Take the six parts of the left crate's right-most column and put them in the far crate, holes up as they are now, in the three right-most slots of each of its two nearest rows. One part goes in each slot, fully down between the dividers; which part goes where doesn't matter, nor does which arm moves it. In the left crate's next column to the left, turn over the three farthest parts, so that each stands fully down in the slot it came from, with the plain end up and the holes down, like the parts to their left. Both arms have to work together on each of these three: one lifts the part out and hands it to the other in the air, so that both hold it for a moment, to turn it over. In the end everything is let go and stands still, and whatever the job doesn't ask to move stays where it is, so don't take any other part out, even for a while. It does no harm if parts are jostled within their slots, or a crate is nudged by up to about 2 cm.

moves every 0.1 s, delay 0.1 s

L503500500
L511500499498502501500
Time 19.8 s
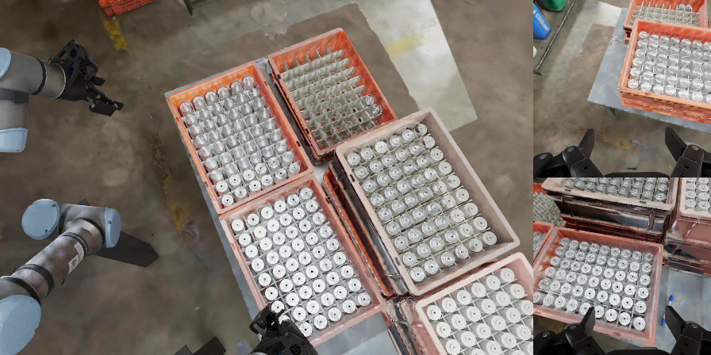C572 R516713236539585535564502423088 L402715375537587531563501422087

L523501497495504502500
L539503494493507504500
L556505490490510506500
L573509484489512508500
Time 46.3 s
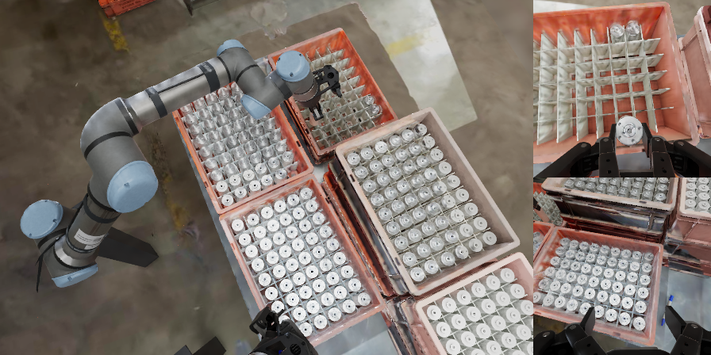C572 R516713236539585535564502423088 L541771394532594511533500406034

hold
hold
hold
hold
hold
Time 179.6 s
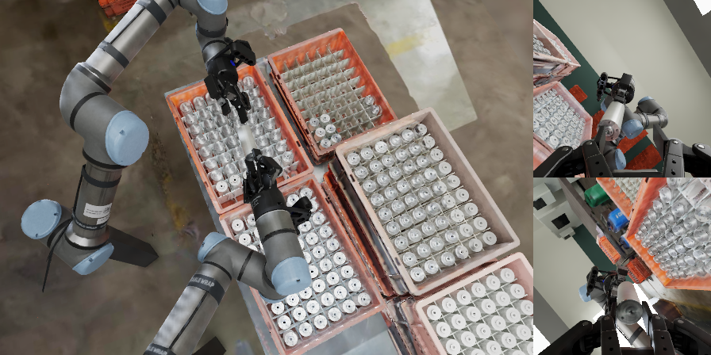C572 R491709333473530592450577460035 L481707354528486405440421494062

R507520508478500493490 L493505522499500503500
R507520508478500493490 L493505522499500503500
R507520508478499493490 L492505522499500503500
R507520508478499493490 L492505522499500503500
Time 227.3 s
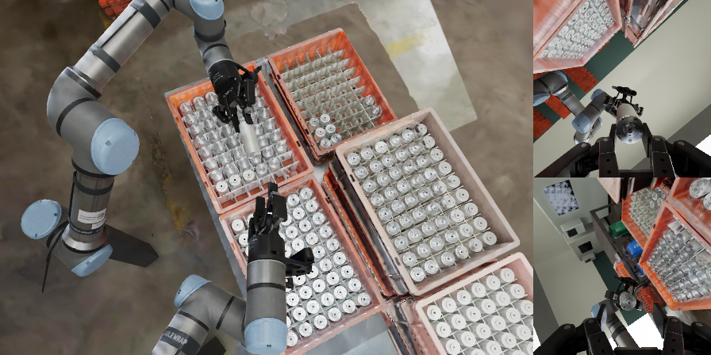C572 R500701309500528596456586475062 L487705347534494406569434530034

hold
hold
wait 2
R495503524
R482511570
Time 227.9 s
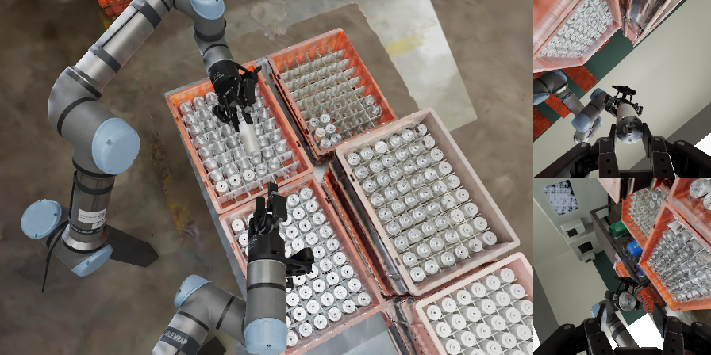C572 R500701309500528596456586475062 L487705347534494406569434530034

R473515593
R474513582
R480510559
R487505534
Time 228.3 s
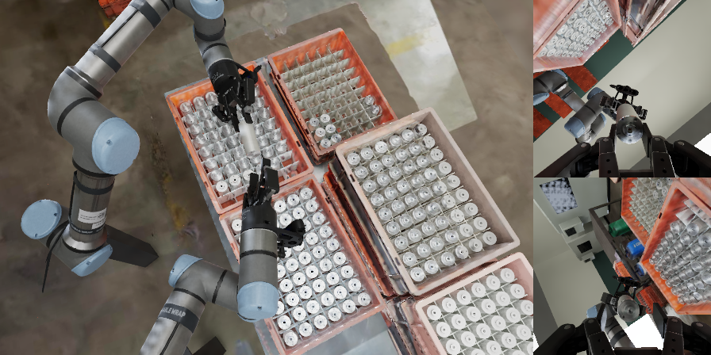C572 R495704326500528596456586474062 L486705347534494406569434530034

R493503517
R497501508
R499500504
hold
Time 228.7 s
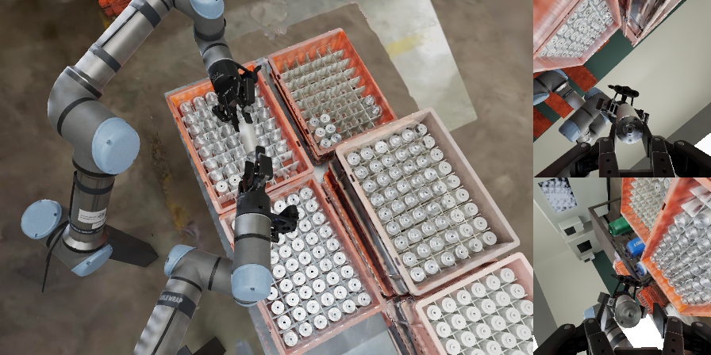C572 R493705332500528596456586475062 L486705347534494406569434530034

hold
hold
hold
R500500500500501500460
R500500500500501500460
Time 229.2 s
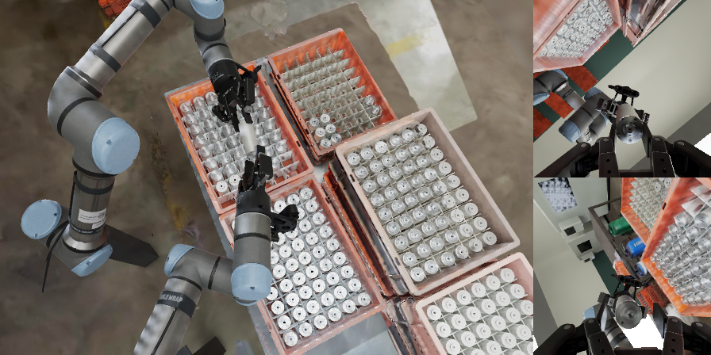C572 R493705332500528596456586475062 L486705347534494406569434530034

R500500500500501500460
hold
R499500499500500500460
R499500499500500500462
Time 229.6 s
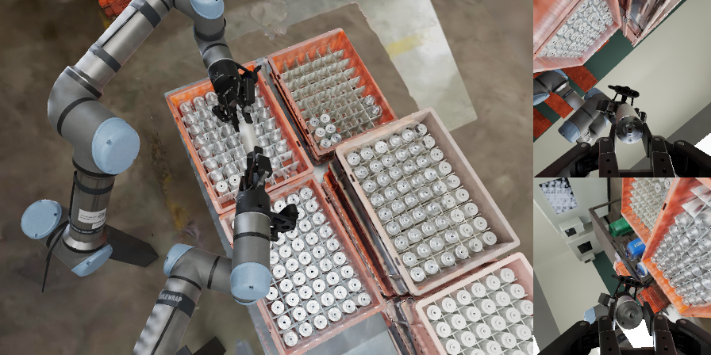C572 R493705332501528596456586475037 L486705347534494406569434530034

R499500499500499500466
R499500499500499500466
R499500499500499500466
hold
hold
